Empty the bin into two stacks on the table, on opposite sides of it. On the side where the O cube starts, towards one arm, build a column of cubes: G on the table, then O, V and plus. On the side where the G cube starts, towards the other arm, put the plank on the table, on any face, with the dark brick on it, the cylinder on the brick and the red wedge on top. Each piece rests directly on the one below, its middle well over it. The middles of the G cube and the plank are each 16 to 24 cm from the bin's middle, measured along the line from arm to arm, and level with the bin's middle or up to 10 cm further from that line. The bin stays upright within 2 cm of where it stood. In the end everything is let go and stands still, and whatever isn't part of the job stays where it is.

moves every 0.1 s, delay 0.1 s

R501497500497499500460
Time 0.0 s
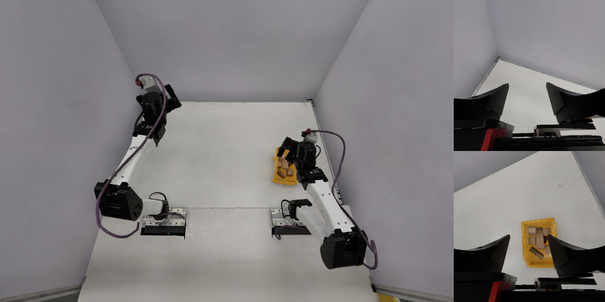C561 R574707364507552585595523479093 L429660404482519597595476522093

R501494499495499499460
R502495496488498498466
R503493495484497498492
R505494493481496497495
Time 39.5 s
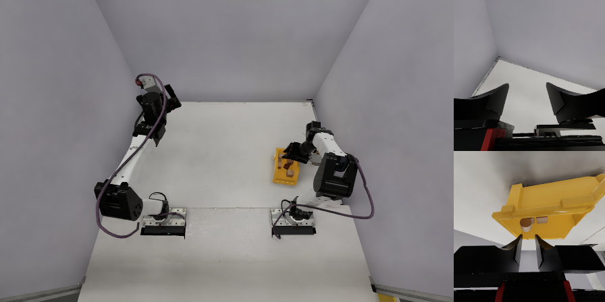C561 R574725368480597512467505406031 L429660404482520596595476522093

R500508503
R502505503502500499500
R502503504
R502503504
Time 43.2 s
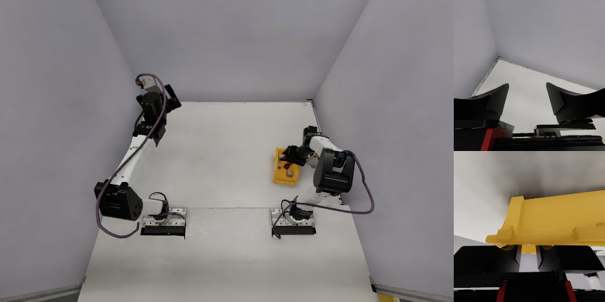C561 R575734369480597514467507406030 L429660404482520596595476522093

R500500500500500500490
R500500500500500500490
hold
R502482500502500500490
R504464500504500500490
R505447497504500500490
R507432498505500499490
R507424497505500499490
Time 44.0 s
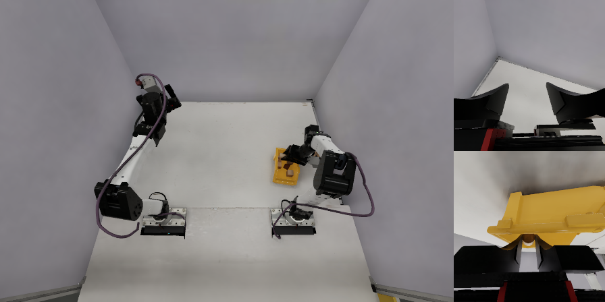C561 R575728368481597514467507406030 L429660404482520596595476522093

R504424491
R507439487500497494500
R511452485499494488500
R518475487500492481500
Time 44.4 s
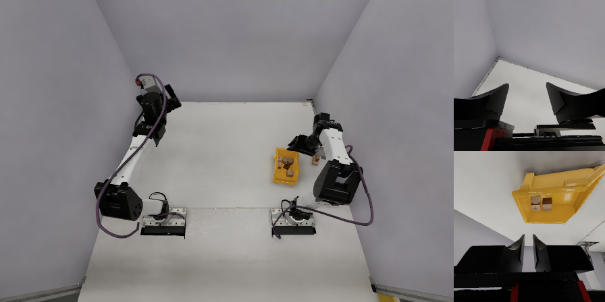C561 R577708369483597520469514406019 L429660404482520596595476522093

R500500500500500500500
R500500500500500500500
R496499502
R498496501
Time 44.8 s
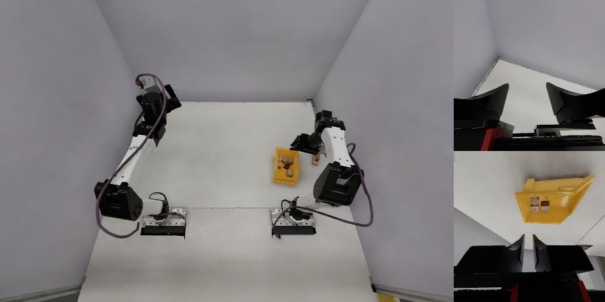C561 R579706368488598518473514405019 L429660404482520596595476522093

R499495502
R500495502
R499495502502489498500
R499495502504477496500
R499495502506455491500
R500494502509439488500
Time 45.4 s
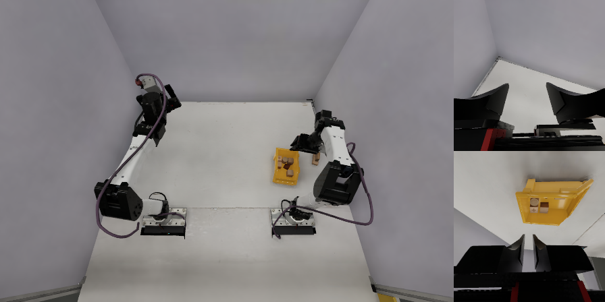C561 R579707368488598517483515403019 L429660404482520596595476522093

R500493501511427486500
R499494499512421484500
R500495497512418484500
R501495498512417483500
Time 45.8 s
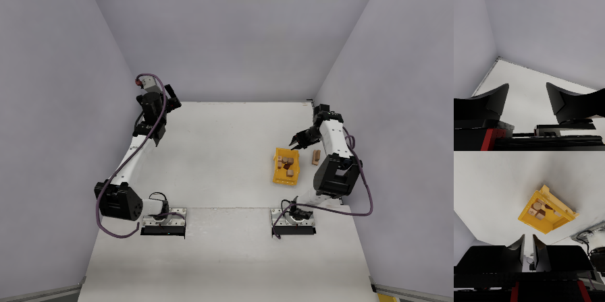C561 R578706369487598518545522414019 L429660404482520596595476522093

R503495499512416483500
R504494500512416482500
R505494500512416482500
R507494502512417482500
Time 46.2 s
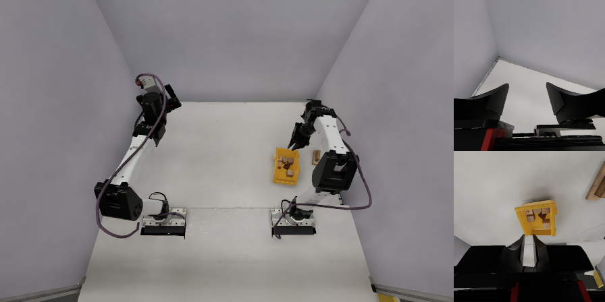C561 R577707368486597517595518474019 L429660404482520596595476522093

R507494503512417482500
R508493505513417482500
R507492505514417482500
R506492503514417483500
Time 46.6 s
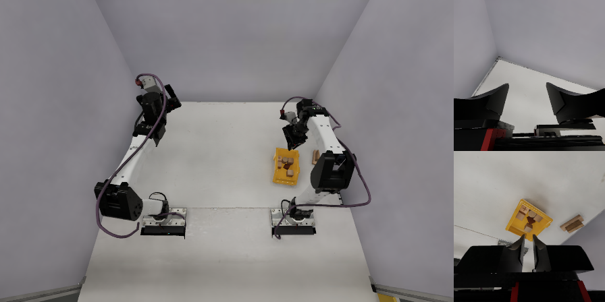C561 R577707368487598515587504550019 L429660404482520596595476522093

R506491502513427485500
R504490505513436487500
R499498502514456495521
R494506497516472503521
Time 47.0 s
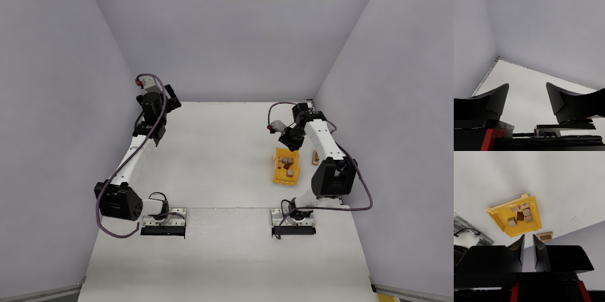C561 R578707367487598515537491592022 L429660404482520596595476522093

R492513496514484508515
R490512502512490510500
R492509509511494509500
R494508511508497507500
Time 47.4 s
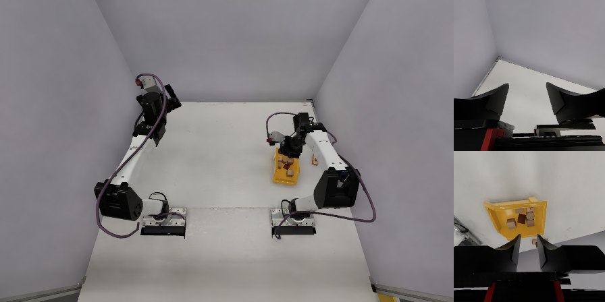C561 R577713363481596519520485597040 L429660404482520596595476522093

R495507509505498506500
R496504508504499504500
R497504507503499504500
R497507504501499503500
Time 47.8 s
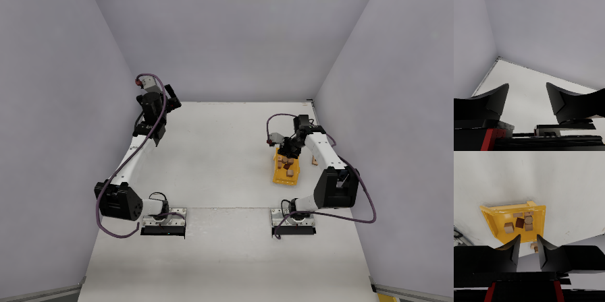C561 R576716365478595521519483597040 L429660404482520596595476522093

R498509503
R499510503500500502500
R499508503
R499505503
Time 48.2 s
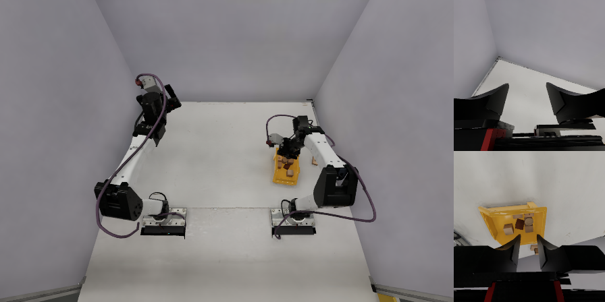C561 R576718365477595520518484597040 L429660404482520596595476522093

R499502503
R499501502
R499501502
hold
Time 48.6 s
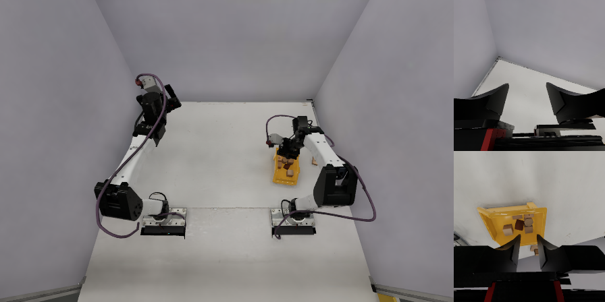C561 R576719365477595520518484597040 L429660404482520596595476522093

hold
hold
hold
hold
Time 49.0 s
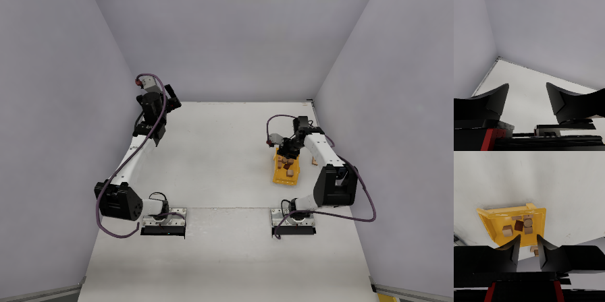C561 R576719366476595521519483597040 L429660404482520596595476522093

hold
hold
R503509500
R504517502
R506524503
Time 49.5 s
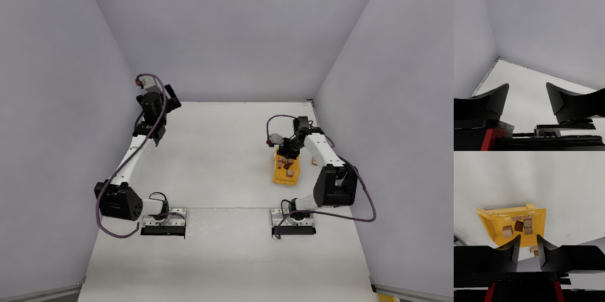C561 R576720365475595521519484597040 L429660404482520596595476522093

R505524505
R504520507
R502513508
R501510508
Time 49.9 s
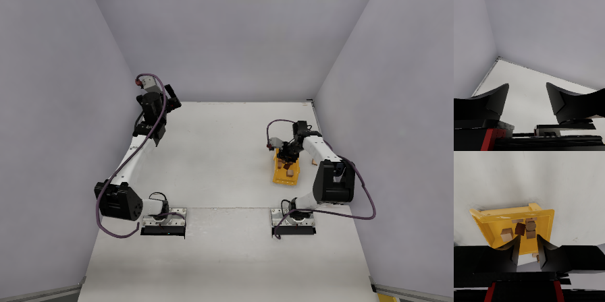C561 R578727365476595519519486597040 L429660404482520596595476522093

R501508508
R501509506
R501509505
R500509504
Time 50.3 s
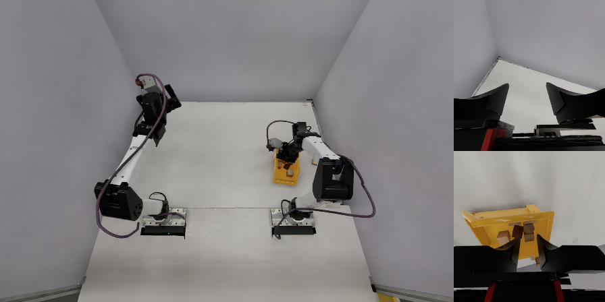C561 R578730366476595520519484597040 L429660404482520596595476522093

R500508503
R500506503
R500504502
R500502502
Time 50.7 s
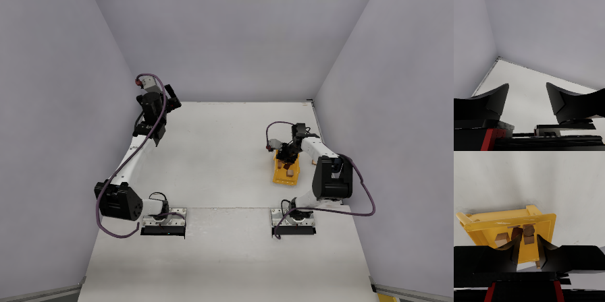C561 R578733367476595521519484597040 L429660404482520596595476522093

hold
hold
hold
hold
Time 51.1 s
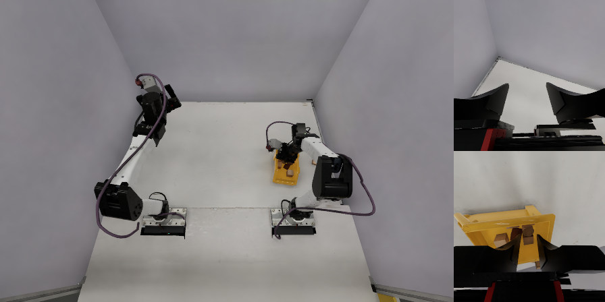C561 R578733367476595521519483597040 L429660404482520596595476522093

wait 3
R500504500
R500508500
R500511500
R500511501
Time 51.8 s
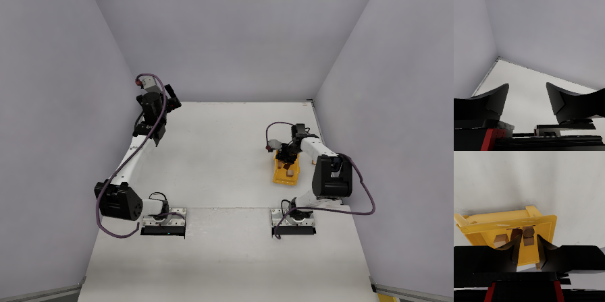C561 R578734367476595521519484597040 L429660404482520596595476522093

R500508502
R500506503
R500507503
R500506502
